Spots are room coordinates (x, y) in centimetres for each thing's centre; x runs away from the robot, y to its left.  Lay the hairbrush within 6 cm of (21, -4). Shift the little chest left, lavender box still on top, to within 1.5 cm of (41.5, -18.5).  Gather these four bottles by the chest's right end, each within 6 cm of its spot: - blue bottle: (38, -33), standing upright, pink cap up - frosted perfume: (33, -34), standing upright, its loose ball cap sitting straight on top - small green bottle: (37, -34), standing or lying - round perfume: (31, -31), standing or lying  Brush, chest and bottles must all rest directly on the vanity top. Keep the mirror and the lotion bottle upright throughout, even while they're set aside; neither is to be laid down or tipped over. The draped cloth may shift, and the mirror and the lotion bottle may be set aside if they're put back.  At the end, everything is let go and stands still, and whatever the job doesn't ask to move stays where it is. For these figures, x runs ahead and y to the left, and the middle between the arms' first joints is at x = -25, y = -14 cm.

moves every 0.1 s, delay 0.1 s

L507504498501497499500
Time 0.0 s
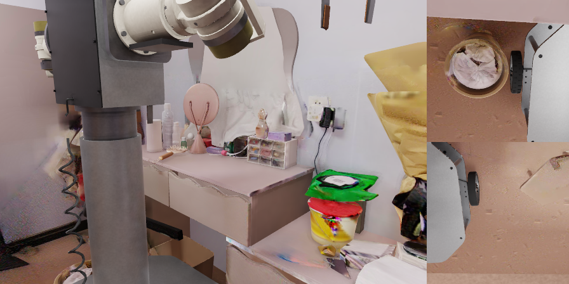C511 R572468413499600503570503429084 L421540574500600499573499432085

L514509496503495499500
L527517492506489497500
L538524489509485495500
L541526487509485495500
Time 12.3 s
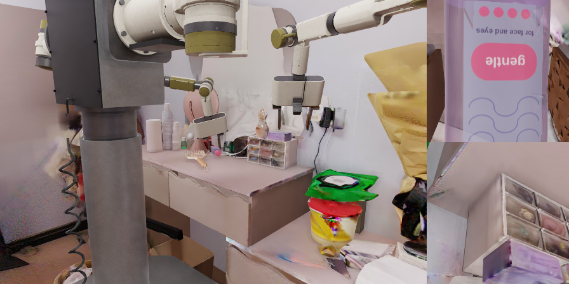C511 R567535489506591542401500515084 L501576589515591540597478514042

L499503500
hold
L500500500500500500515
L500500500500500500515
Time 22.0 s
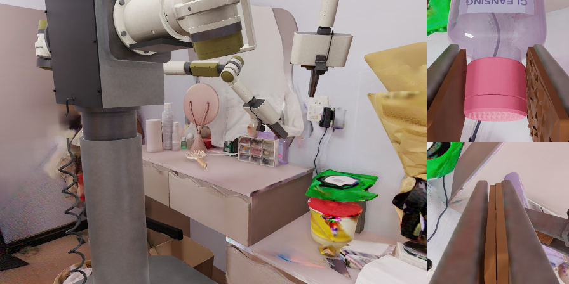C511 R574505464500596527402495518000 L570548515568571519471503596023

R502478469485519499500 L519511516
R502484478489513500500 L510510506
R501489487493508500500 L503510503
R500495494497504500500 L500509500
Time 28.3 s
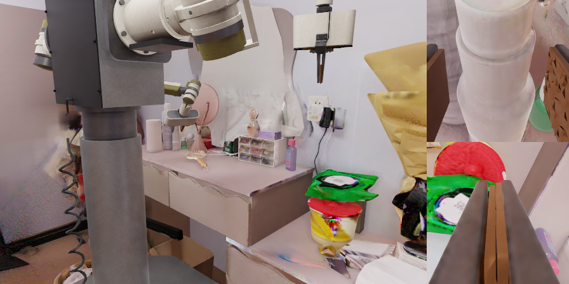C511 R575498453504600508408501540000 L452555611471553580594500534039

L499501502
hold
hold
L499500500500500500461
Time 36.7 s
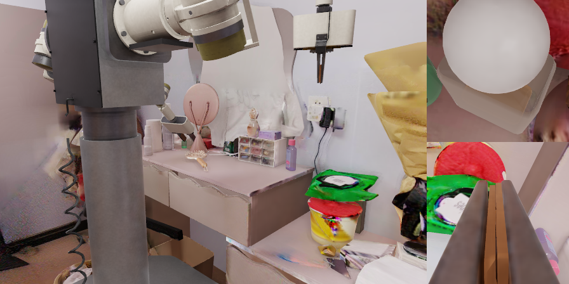C511 R575498453504600508408501540000 L470569614539568562585500447059

L504506505
L502503503
hold
hold
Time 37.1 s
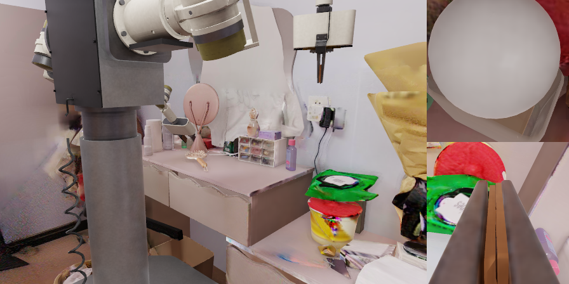C511 R575498453504600508408501540000 L471571616539568562585500447059

hold
L500500500500500500460
L500500500500500500460
L500500500500500500460
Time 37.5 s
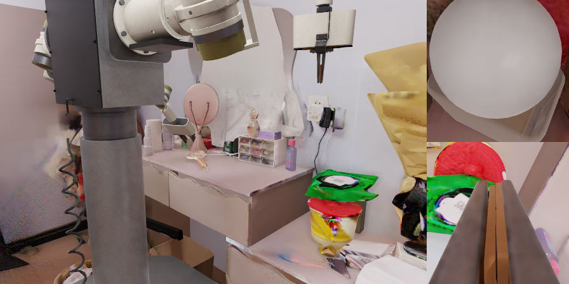C511 R575498453504600508408501540000 L471571616539568562585500447054

L500500500500500500460
L501500500500500500460
L499495498
L496490495
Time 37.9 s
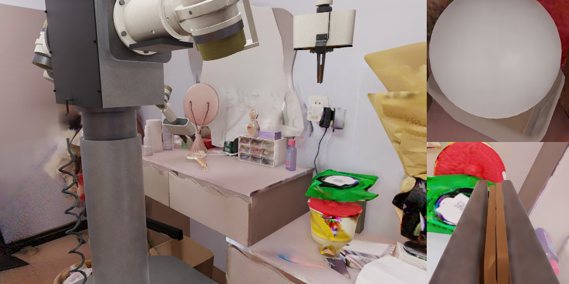C511 R575498453504600508408501540000 L471571615538568562585500447054

L489487487
L483485480
L479483476
L477482474
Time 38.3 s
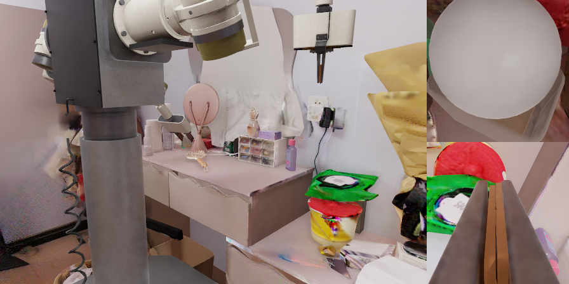C511 R575498453504600508408501540000 L464565607538569562585500447054

L483486481
L489490487
L495495494
L499499498
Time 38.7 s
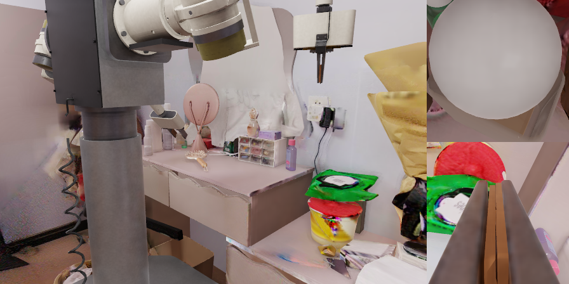C511 R575498453504600508408501540000 L459561600539569562585500447054

hold
hold
L504496496
L509493491500502499490
L519485480500505499490
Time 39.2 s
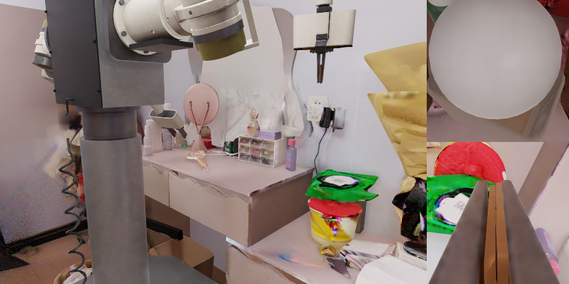C511 R575498453504600508408501540000 L460559599539568562585500447054

L525479472500506500490
L535477462500508500490
L541476456500509500490
L544483453500512500490
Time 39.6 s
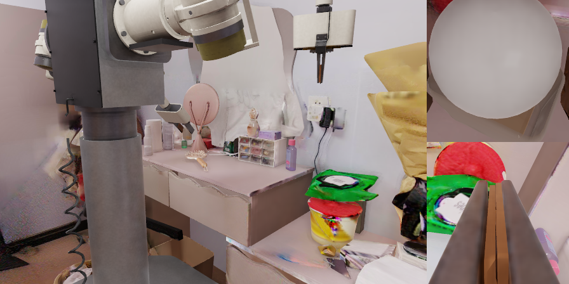C511 R575498453504600508408501540000 L474550584545569557578500438054

L546491453500513499490
L545499453500513499490
L545503453500514500490
L545504453500514500490
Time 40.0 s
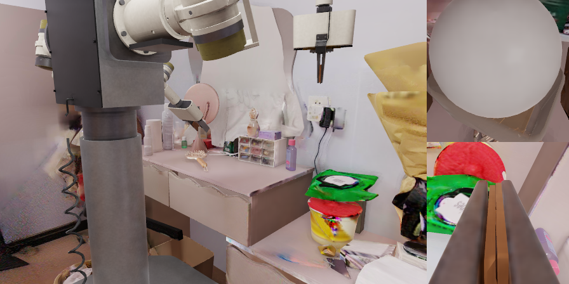C511 R575498453504600508408501540000 L493548566556568547565500424054

L544504453500514500490
L543506452500514500490
L542506451500515500490
L540506451500516500490
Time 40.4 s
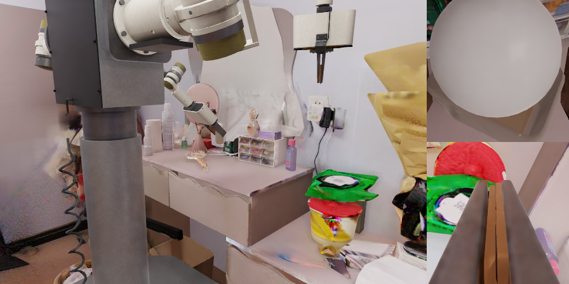C511 R575498453504600508408501540000 L512550546565568534547500412054

L538507451500516500490
L537508451500516500490
L537508450500516500490
L536507450500516500490
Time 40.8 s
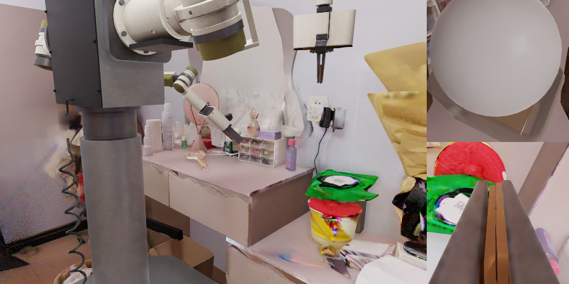C511 R575498453504600508408501540000 L528553526571568518524500403054

L536507450499516500490
L537509454499515500490
L538511457500514500490
L541517470500509500490
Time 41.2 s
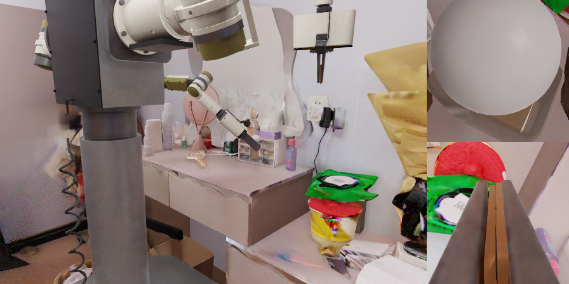C511 R575498453504600508408501540000 L544557507574567501501500400054

L544523482500504500490
L538522491
L530519494
L518515497
